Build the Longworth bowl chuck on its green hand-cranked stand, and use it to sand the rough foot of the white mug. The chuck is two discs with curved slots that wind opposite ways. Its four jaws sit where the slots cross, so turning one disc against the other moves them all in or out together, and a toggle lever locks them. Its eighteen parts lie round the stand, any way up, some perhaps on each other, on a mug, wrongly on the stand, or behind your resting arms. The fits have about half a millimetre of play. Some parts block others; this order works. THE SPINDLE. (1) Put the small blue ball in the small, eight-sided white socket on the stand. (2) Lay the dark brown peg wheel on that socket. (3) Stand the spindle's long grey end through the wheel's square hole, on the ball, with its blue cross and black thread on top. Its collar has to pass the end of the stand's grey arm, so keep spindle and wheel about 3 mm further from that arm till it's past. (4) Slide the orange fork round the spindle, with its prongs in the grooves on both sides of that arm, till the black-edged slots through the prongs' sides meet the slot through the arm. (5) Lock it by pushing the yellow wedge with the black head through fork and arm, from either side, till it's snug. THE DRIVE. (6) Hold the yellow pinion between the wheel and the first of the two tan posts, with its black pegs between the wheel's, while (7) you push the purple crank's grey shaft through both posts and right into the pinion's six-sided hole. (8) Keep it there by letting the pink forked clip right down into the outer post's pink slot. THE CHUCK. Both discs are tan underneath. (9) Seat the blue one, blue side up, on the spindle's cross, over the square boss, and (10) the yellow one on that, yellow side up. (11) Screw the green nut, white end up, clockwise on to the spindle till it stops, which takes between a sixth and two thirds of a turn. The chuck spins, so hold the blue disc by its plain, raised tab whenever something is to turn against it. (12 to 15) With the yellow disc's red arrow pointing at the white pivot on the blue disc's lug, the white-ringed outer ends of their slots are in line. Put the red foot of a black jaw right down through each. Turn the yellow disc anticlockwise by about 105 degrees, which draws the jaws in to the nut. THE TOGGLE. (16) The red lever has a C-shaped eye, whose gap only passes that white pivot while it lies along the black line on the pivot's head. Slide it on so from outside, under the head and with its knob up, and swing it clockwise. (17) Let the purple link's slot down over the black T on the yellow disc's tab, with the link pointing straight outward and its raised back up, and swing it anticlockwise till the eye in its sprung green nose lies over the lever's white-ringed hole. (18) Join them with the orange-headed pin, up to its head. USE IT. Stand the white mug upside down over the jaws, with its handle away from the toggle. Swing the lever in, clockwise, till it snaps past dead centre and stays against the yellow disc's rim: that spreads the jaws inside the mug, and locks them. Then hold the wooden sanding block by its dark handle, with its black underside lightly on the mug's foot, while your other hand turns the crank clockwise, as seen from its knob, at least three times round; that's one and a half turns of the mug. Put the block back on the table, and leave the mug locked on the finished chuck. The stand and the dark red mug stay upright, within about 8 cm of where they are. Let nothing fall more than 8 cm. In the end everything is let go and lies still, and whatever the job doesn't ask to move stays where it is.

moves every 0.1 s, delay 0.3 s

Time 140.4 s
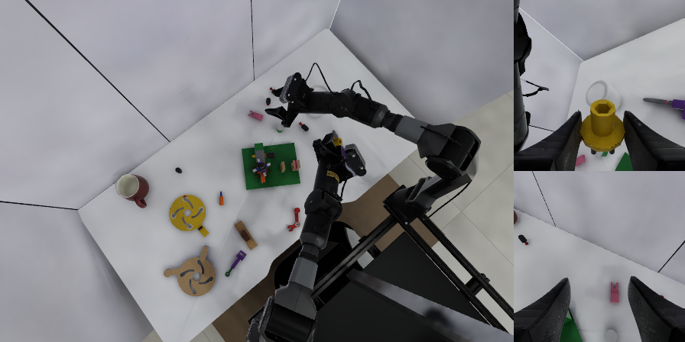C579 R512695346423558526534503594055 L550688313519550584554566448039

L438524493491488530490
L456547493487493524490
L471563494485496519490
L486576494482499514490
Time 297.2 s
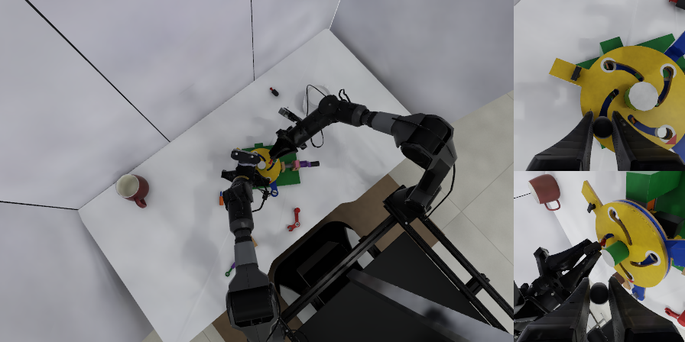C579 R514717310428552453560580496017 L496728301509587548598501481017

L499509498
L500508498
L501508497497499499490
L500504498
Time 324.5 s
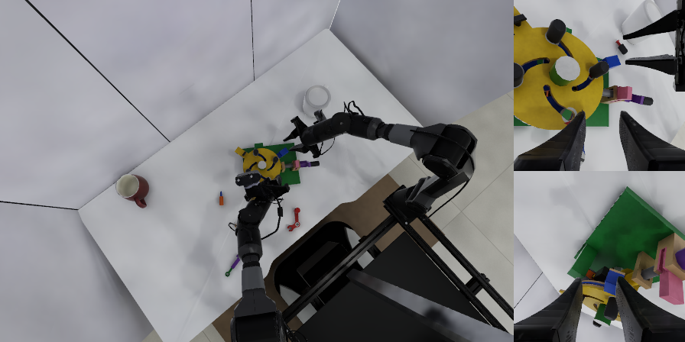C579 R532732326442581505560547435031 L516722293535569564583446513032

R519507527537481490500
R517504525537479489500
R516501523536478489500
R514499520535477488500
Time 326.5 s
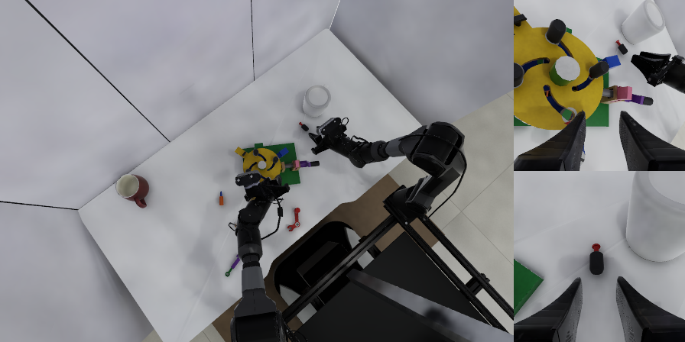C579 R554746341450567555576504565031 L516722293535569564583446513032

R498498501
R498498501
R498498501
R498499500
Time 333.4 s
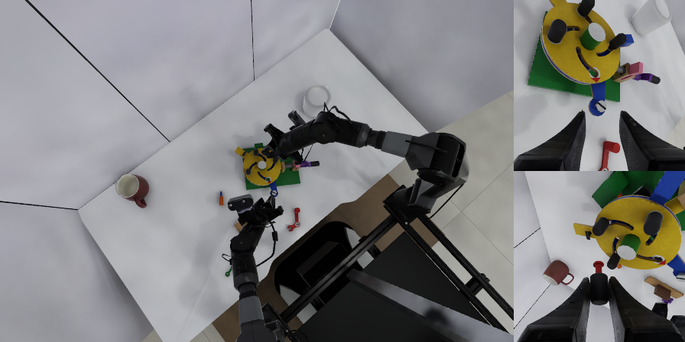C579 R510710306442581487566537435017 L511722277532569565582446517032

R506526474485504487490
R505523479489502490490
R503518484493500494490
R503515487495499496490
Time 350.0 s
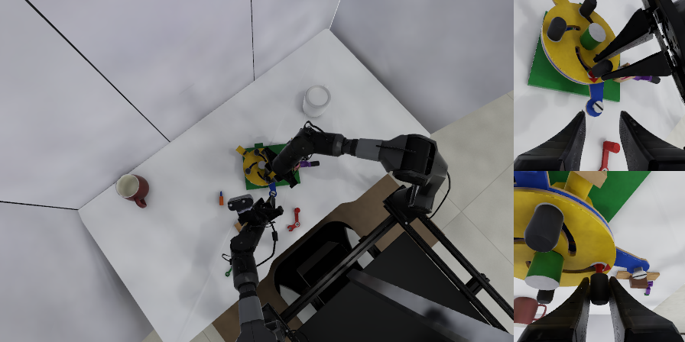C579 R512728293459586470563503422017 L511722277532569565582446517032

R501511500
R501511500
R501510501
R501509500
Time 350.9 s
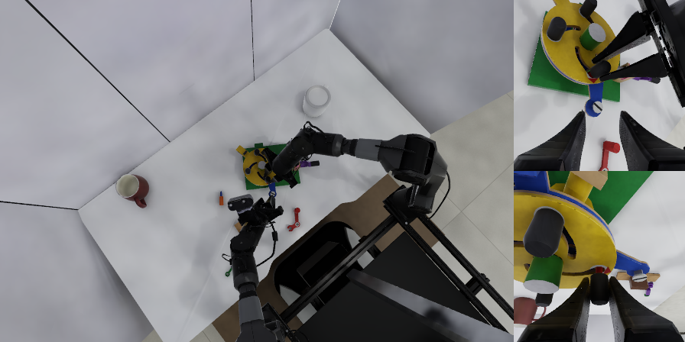C579 R512730293459586470563503423017 L511722277532569565582446517032

hold
hold
hold
R500500500500500500516
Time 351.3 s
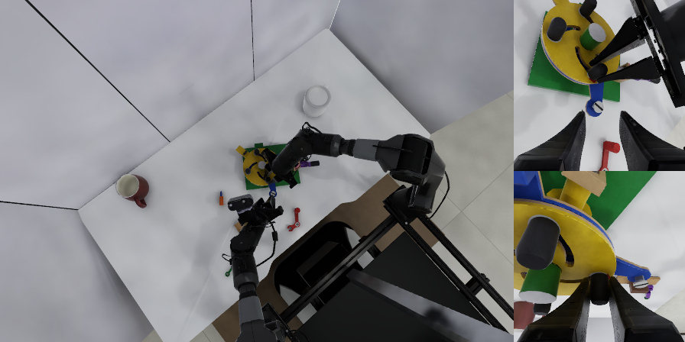C579 R512731293460587470563502422017 L511722277532569565582446517032

R500500500500500500516
R500500500500500500511
hold
hold
hold
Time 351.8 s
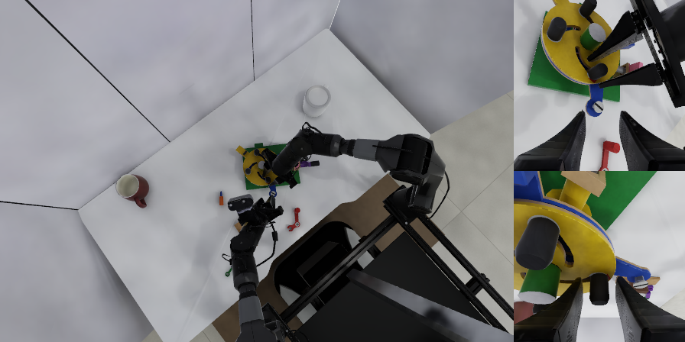C579 R512731293460587470563502422031 L511722277532569565582446517032

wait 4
R502496502
R503492504
R507483507 L498495507501500500500
R510474510 L497491515503501501500
R510468514501501502500 L493480533506502503468
R509467518502501504500 L489471548508503504468
R508467527503502506500 L486466559509504506483
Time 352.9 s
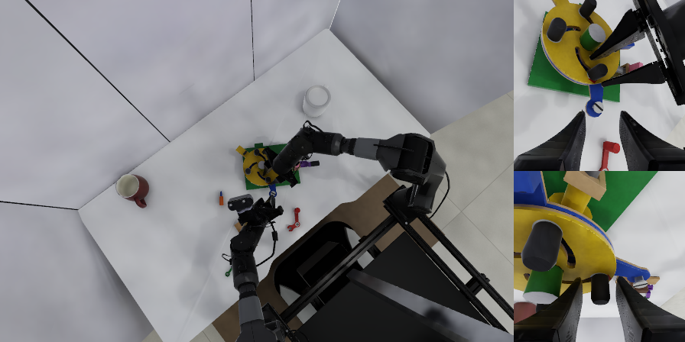C579 R513729294460586469563501422031 L510721278531569566583446517032

R509467533504503508500 L485465563509504507500
R516482542504505506500 L483477565506503508500
R522496546503507504500 L482489566504503508500
R527518540500507499500 L482511563500502508500
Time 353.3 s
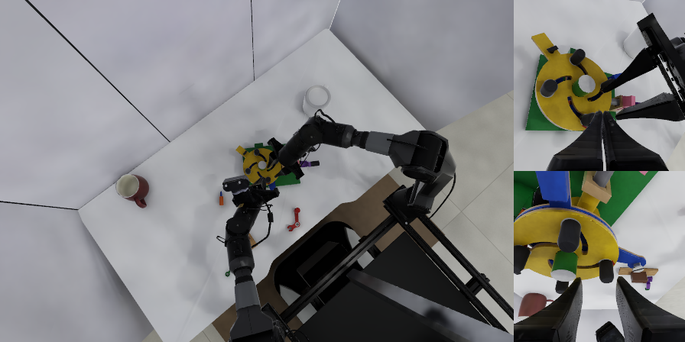C579 R516720301456585471560505420031 L505711296529564571586450509000

R528532533498507496500 L482528559497501508500
R520528521498505496500 L483540550495500507500
R513523513498504497500 L485546543494499506500
R506512507 L489536530495499505500
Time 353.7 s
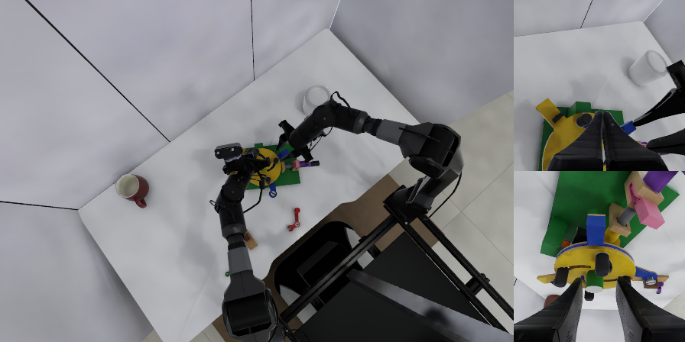C579 R525723314454585475555505416031 L498713318525564572591458506000

R502505504 L494524521497499504500
R500501503 L499509511
L501499507
L501495505
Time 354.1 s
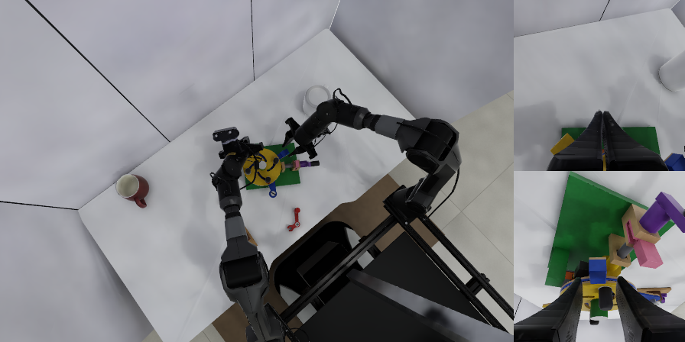C579 R528729317456586474552502415031 L494728328521571567592463510000

L501494504
L502496504
L502496503
L502497503
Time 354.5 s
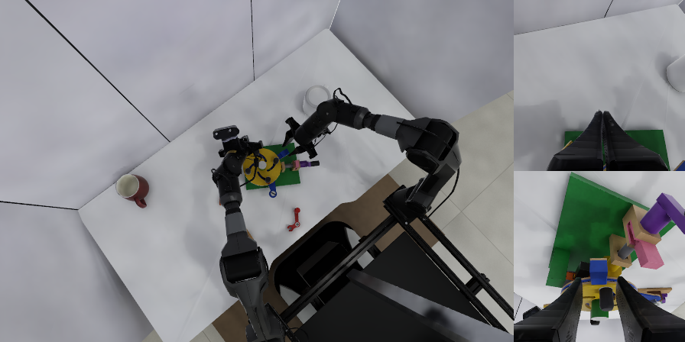C579 R528729318455586475552502415031 L493729329520571567593464510000

L500498502
L500498501
hold
hold
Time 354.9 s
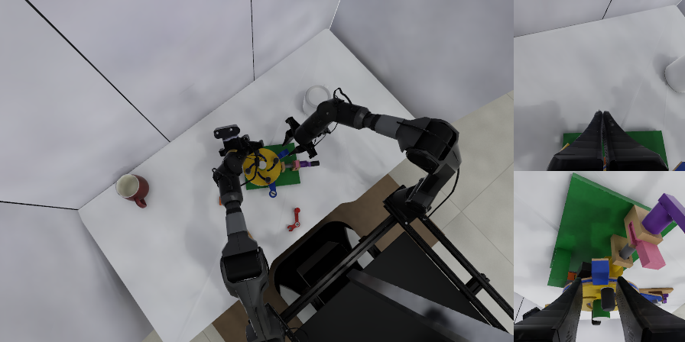C579 R528729318455586475552502414031 L494728329520571567593464510000

R498504498 L500500501498500501500
R496507497500499500500 L500501501496500501500
R493512495 L501504499490501502500
R492514494 L503507496486502503500
R491513492500498500500 L503509494485501503500
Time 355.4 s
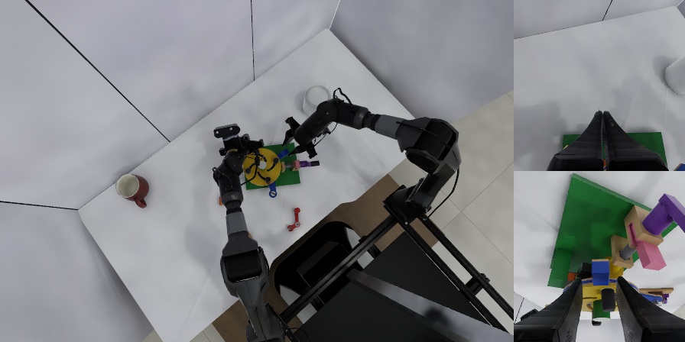C579 R528731318455586475551502414031 L493727330519572566593466511000

R493508493 L502508494489501502500
R495505494 L500509494490500502500
R496503496 L498510495490500502500
R495502496 L498511494489499503500
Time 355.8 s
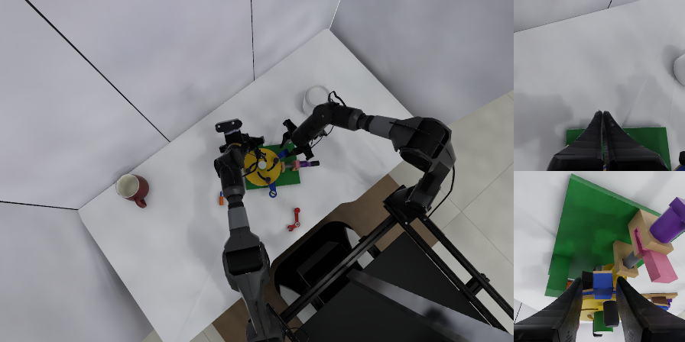C579 R526735317456586475552501414031 L494729330517580557594470514000

R496502496 L498511494489499503500
R496501496 L499511494492499502500
R497499496 L500511495494499501500
R497499496 L500508496497500500500
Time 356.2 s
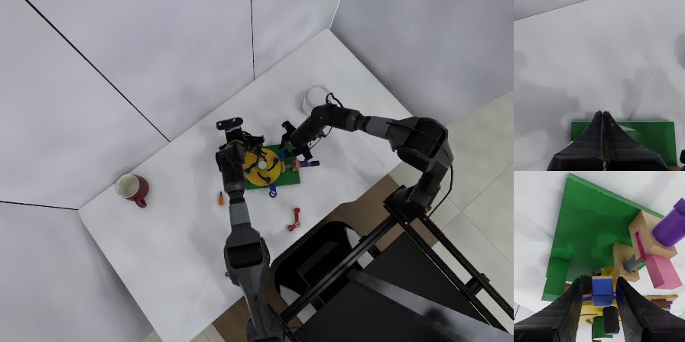C579 R526736317456586475552501415031 L493731329514586549595475517000

R497499496 L500505497
R497498496 L500503498
R498499497 L500502498
R499499499 L500502498
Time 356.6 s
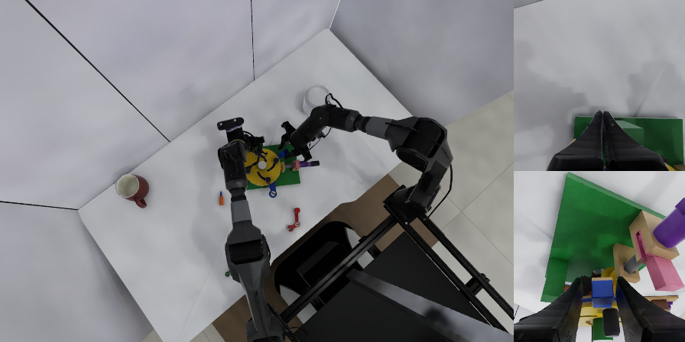C579 R526736316456586475552501415031 L493734329513588546595476518000

L500502498
L500502498
L500502498
hold
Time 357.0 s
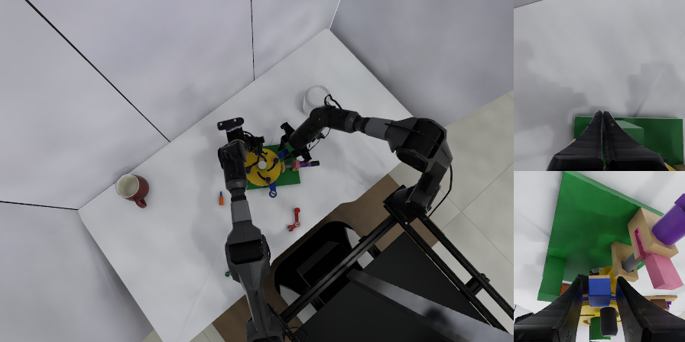C579 R525736316456586474553501415031 L493734328513588546595476518000

hold
R499499500500500501477
R499499500500500501477
R500499500500500500489
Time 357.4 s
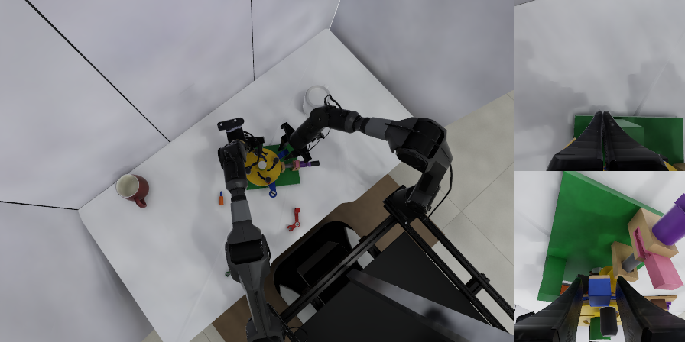C579 R525736316456586474553501415031 L493734328513588545595476518000

R500499500500500500492
R500500500500501500492
R500499500500501500492
hold
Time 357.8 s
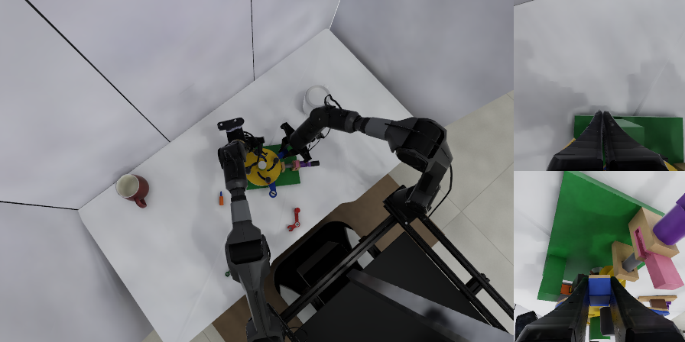C579 R525736316456586474553502415018 L493734328513588545595476518000

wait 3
L499500499
L498500497
L493500493500501501500
L489497492501503501500
L485494489502504501500
L480495486502505501500
L478495481502506501500
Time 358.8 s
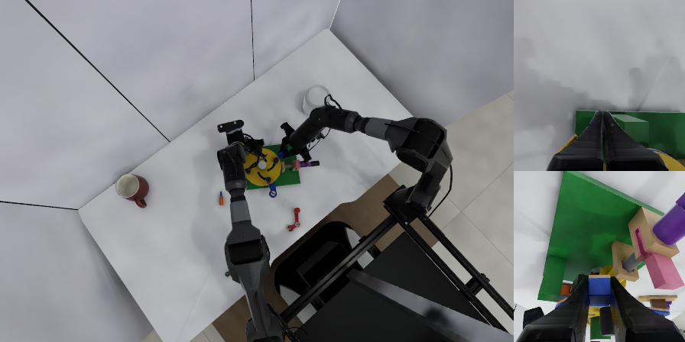C579 R525736316456586474553502415018 L493736326515589543596476517000

L478496477501507502500
L480496473501508502500
L483497471501508501500
L488497469502508501500
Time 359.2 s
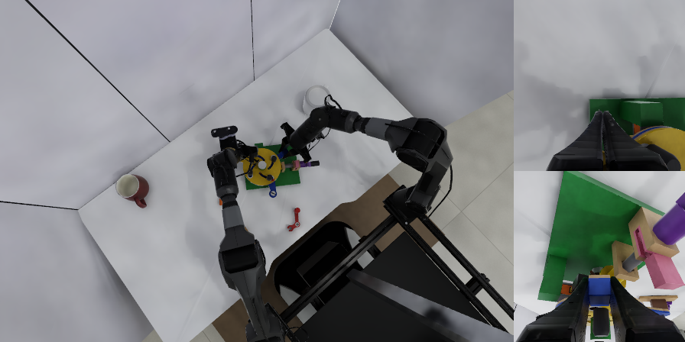C579 R525736316456586475553502415018 L487735319518589542596476510000

L492497468502508501500
L497497468502508502500
L501496468502508502500
L506496469502509501500
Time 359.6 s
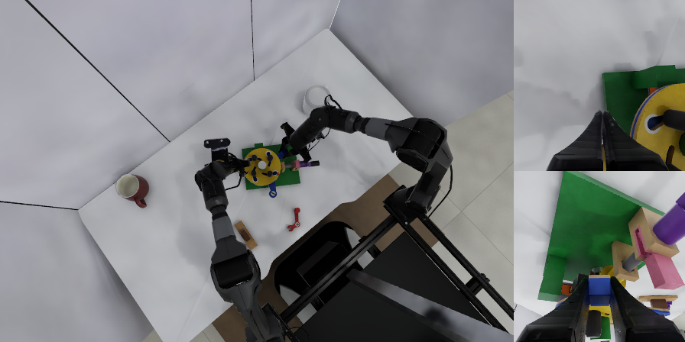C579 R525736316456586475553502415018 L483735308522589540597475502000

L510496470502509501500
L513497473502508501500
L514497477501507501500
L511496485501505501500
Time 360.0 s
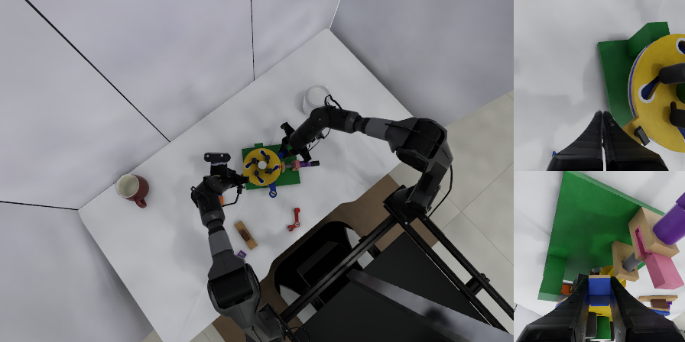C579 R525736316456586475553502415018 L485735295526589538596475491000

L510496489502504501500
L510496492502503501500
L511496493502503501500
L510496495502503501500
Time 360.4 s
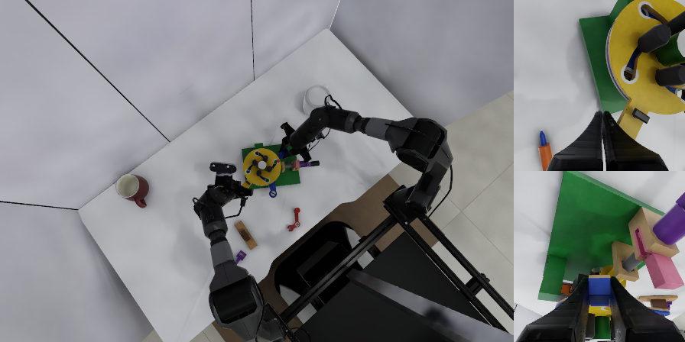C579 R525736316456586475553502415018 L488735290528589536596475486000

L510496496502503501500
L510496497501503501500
L509496498
L508496499
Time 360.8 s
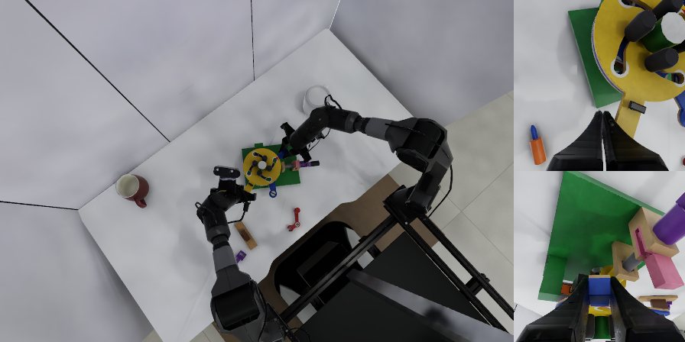C579 R525736316456586475553502415018 L491735287529589536595475483000

L507496498
L505496499
L504496501
L502496502
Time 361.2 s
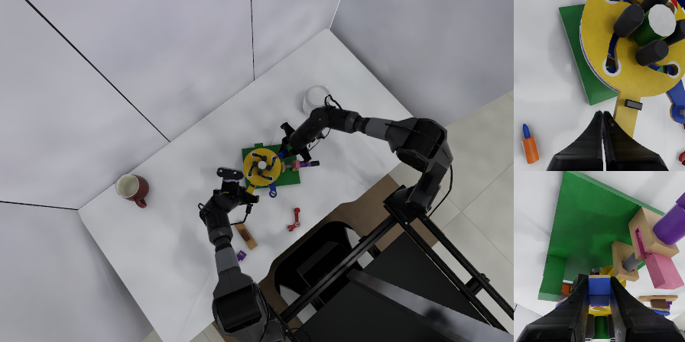C579 R525736316456586475553502415018 L493735286530589535595475482000

L502496502
L502495502
L502496502
L501496502
L500498502
hold
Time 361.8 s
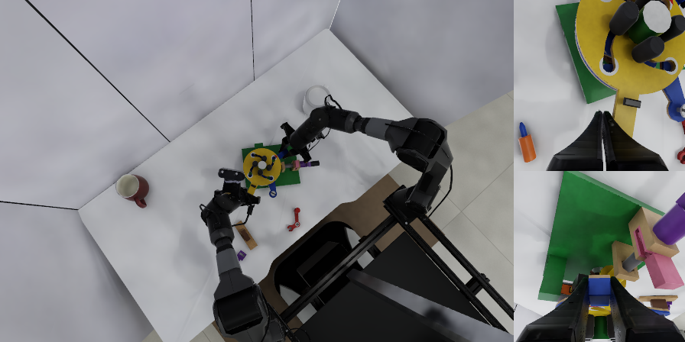C579 R525736316456586475553502415018 L493735285530589535595475481000

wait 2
L498498502
L495497504501499500500
L493489506
L491481508501497500500
L496476506500496499500
L503475502498495499500
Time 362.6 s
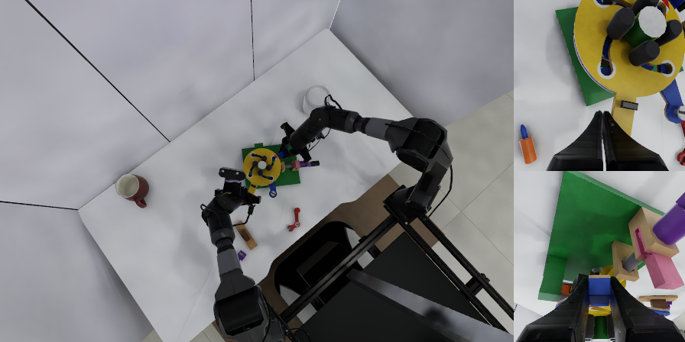C579 R525736316456586475553502415018 L493733287529588536595476481000

L514478500495492498532
L524481499492489497532
L534488496488485496522
L539493493485481495500
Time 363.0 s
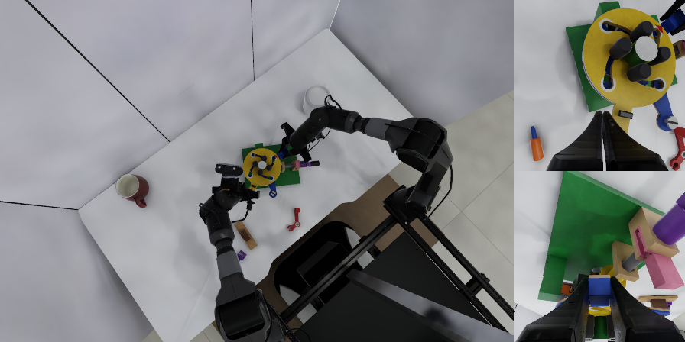C579 R525736316456586475553502415018 L493726289527588538596476488010

L541500489483477497500
L541505487482475498500
L538508485483473500500
L535509484484472502500
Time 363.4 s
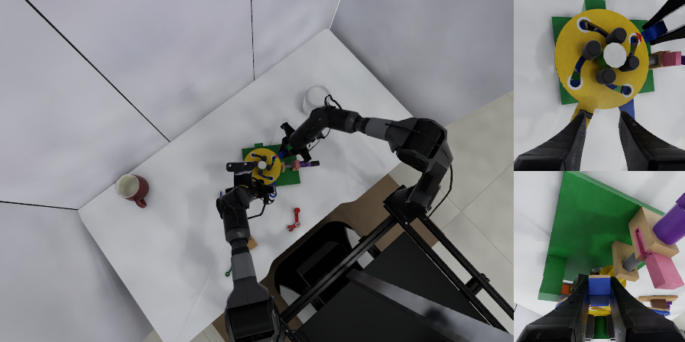C579 R525736316456586475553502415018 L506724287525592530595471510032

L532510484486471504500
L531511483487471505500
L528513483490471507500
L527515482491470508500
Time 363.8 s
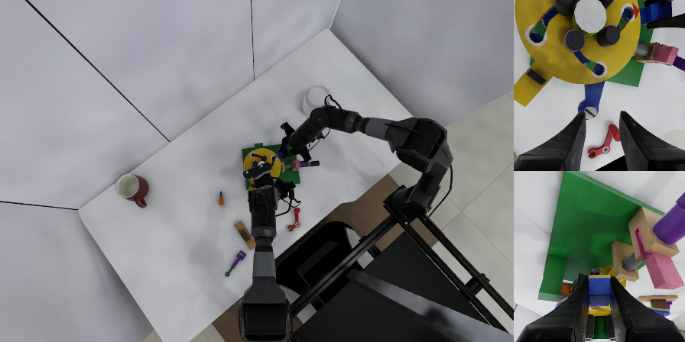C579 R525736316456586475553502415018 L521726282515597519586478546032

L525519481493470509500
L524523480494469510500
L521529477495470512500
L518534476496472513500
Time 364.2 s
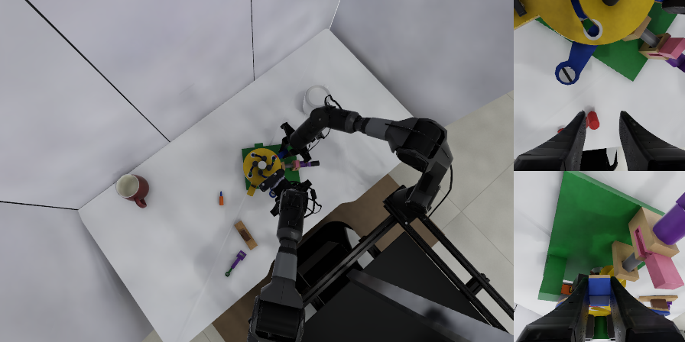C579 R525736316456586475553502415018 L531728279504599516571485569032

L511532478496478512500
L505528482497484510500
L498518489497491507500
L495511493498496505500
